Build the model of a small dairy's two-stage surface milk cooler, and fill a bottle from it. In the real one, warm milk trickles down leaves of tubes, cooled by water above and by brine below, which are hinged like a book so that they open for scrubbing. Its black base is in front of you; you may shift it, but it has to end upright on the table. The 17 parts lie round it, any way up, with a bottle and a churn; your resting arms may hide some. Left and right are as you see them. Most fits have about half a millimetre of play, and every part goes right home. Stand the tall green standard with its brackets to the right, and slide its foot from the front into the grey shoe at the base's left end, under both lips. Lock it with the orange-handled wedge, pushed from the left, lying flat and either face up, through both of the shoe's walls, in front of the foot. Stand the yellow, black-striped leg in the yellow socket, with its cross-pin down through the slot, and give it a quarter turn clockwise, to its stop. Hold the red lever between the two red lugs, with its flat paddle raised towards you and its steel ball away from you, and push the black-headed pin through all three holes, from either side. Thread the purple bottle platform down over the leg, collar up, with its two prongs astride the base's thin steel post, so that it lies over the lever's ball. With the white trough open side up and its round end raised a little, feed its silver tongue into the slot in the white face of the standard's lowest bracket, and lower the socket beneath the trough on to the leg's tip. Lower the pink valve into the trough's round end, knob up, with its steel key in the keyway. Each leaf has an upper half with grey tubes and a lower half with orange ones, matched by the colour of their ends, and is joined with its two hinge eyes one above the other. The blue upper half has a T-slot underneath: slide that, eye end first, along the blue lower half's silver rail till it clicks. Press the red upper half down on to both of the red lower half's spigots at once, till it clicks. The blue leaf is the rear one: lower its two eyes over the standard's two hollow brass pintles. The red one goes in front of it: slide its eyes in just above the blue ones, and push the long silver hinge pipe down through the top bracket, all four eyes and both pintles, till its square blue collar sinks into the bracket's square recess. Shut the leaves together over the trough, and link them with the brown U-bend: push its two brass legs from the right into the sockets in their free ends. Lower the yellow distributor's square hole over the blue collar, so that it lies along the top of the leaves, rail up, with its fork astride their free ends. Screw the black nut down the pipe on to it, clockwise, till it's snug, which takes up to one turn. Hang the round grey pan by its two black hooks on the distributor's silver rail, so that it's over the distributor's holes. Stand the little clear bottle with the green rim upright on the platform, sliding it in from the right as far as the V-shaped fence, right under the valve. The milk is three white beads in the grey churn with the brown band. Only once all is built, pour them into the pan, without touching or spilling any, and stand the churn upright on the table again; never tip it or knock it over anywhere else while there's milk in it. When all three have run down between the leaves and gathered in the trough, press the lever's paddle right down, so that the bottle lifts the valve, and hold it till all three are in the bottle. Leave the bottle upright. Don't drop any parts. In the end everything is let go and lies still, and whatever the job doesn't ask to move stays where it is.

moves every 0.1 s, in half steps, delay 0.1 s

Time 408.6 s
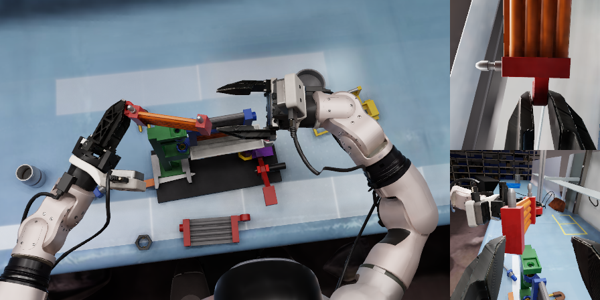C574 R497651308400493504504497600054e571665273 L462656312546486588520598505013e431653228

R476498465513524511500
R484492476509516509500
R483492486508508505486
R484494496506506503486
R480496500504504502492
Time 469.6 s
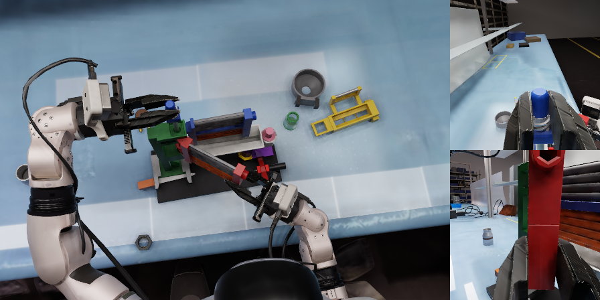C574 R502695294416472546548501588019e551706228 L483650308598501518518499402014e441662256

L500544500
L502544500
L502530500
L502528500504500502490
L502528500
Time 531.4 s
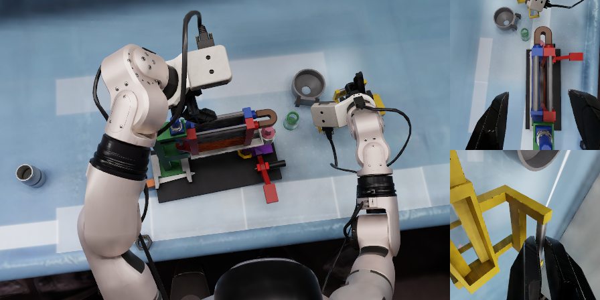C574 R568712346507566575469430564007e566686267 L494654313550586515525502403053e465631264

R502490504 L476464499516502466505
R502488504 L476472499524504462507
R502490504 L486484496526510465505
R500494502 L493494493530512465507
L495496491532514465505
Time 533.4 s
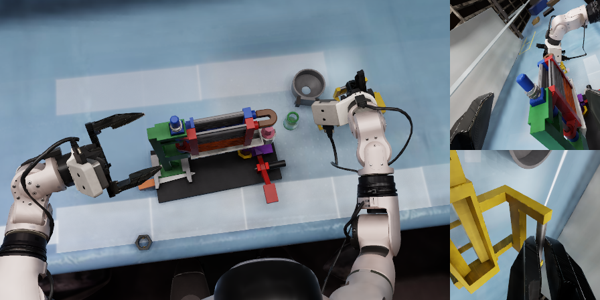C574 R568710347506565576470429563007e566686267 L471663299591512539527554420082e432654237

L489506489507500493500
L487504491509498495500
L489506491507500495500
L491504493505500494500
L494500495503498494500
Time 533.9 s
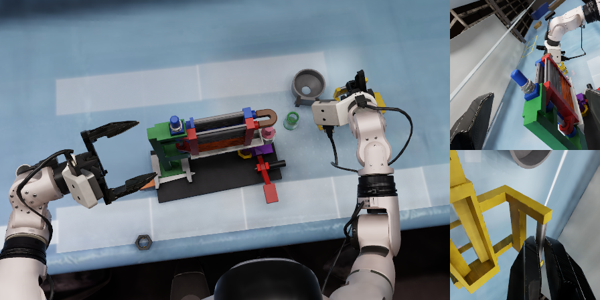C574 R568710347506565576470429563007e566686267 L469665296592508539528558423082e432655237

L496498498
hold
hold
hold
R496494504502500502494e498498502
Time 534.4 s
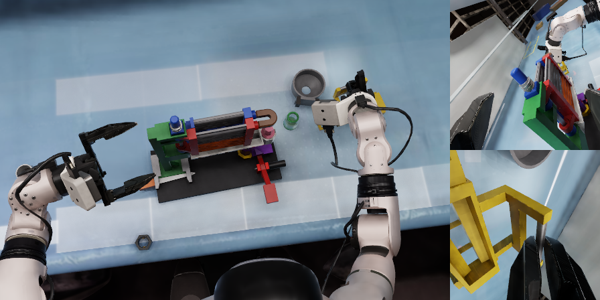C574 R568710347506565576470429563007e566685267 L469666296591507540529558424082e432655236

R482478514506500505494e493492509
R463452528511498507494e486482521
R441424542517498510494e478470532
R425406546519496512494e472460539
R412388547521496514494e465450542
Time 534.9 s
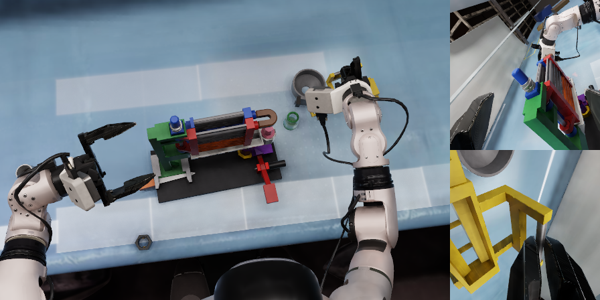C574 R561700353503558581473422557007e564682271 L468665296591506540530558424082e432655236

R403372542522496517494e459440542
R400358533522496517494e455430539
R399348521524498517494e454424533
R401344507525498515494e453418527
R406344494523500515494e454414517
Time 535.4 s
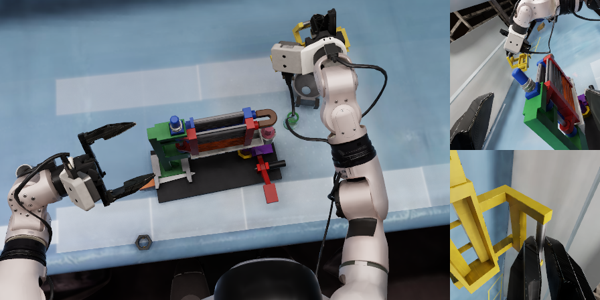C574 R539666361493540591483409538007e555667279 L468665296591506540530558424082e432655236

R416348481521500512494e453414509
R427354470521502512494e456416499
R438366461521502510494e461422492
R448380456519504510494e465428486
R459398455515504510494e470438483
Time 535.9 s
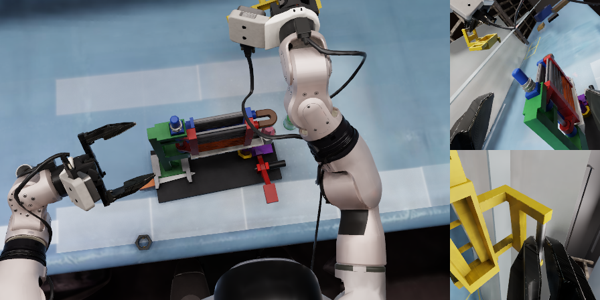C574 R521630354489521597492402520007e546648280 L468665296591506540530558424082e432655236

R470418461511506507494e474448483
R481440470510506505494e479462486
R490466483506504503494e487478491
R497486494e494490495
R500494498
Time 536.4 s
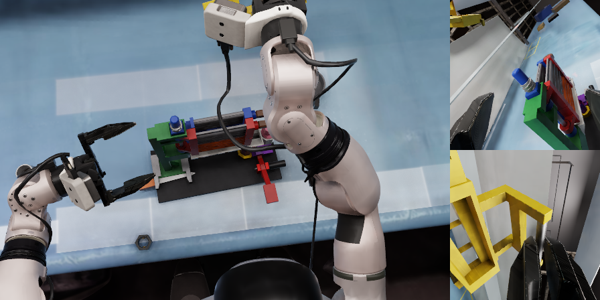C574 R515615347489512599498401512007e541638278 L468665296591506540530558424082e432655236

R500496498
R502494500
R502494500
R502494500
R500496500
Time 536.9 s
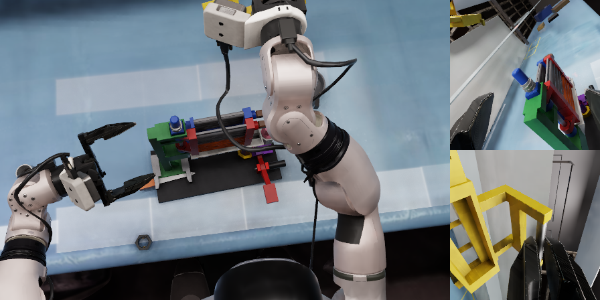C574 R515615347490513599498401513007e541638277 L468665296591506540530558424082e432655236

R500496500
hold
hold
R492506497496500498494e496498500
R473528493487498495494e486494496
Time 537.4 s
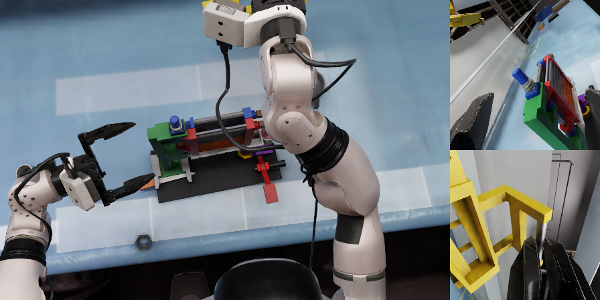C574 R515615347490512599498401512007e540638277 L468665296591506540530558424082e432655236

R449558484471496491494e473490491
R435588473457496487494e461486486
R434604461447500484494e452484481
R445610450444506482494e446484476
R464606444444514482494e445486472
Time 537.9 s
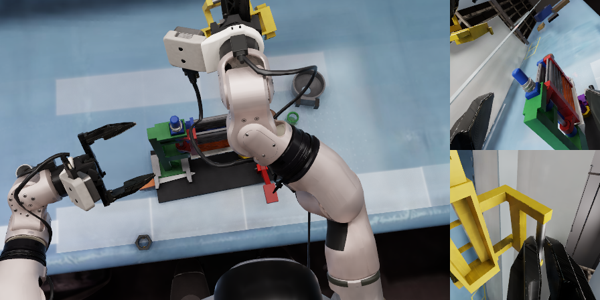C574 R501628340489536593486407535007e533635274 L468665296591506540530558424082e432655236

R482592440450520482494e449488468
R497574439455524487494e453490469
R506556446465526492494e461492472
R511540459472524497494e470496477
R513526475482518500494e483500486
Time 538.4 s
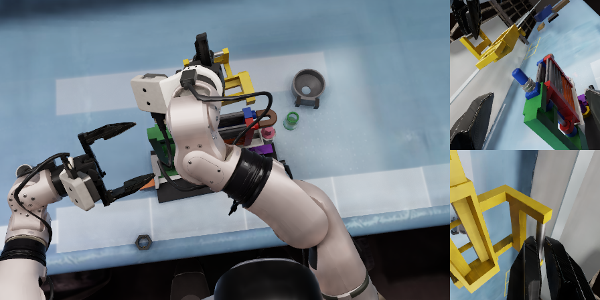C574 R494644326505563577480425563007e522632267 L468665296591506540530558424082e432655236

R515514492490512501494e494500495
R514508500496508502494
R510504501498506502494
R508504503
R510502503498506504494
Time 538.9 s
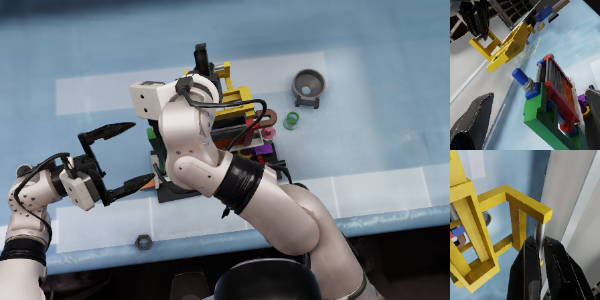C574 R495646323509567574483428568007e520632265 L468665296591506540530558424082e432655236

R510502503
R508502503
R506502503
R504502502
hold
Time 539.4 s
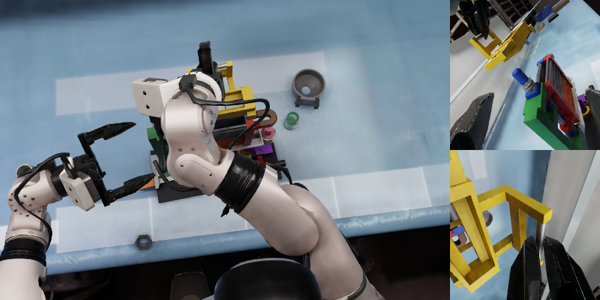C574 R496646324510568573485428568007e520632266 L468665296591506540530558424082e432655236

hold
R504510502
R508516505
R506518505502502502494
R500516502
R498514500
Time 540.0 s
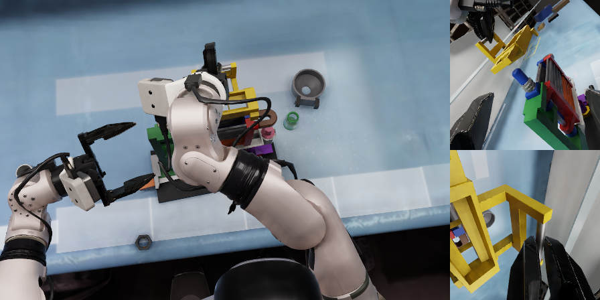C574 R497649325510568572486429569007e522632267 L468665296591506540530558424082e432655236

R498514500
R498514500
R498508500e502492496
Re501490494
hold
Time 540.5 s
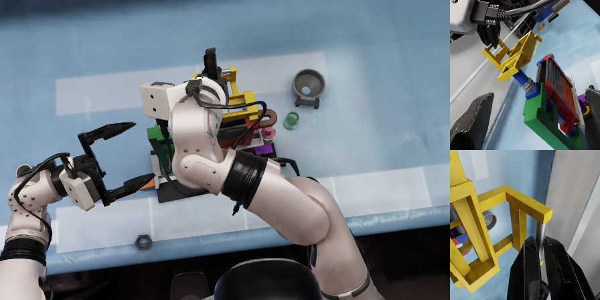C574 R497652325510568573487429569007e523633268 L468665296591506540530558424082e432655236

hold
R498496500
R498496500
R498496500
hold
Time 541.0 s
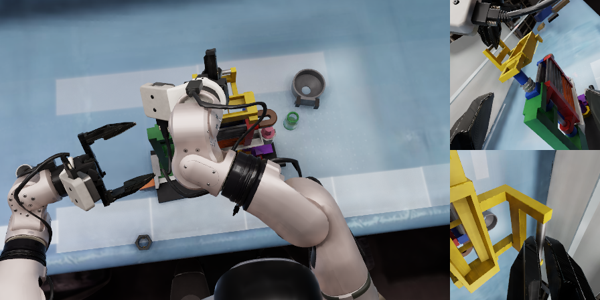C574 R497652325510568572487429569007e523632268 L468665296591506540530558424082e432655236

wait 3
R500496500
R500492500500498500494
R498494498
R498498498
R500502498
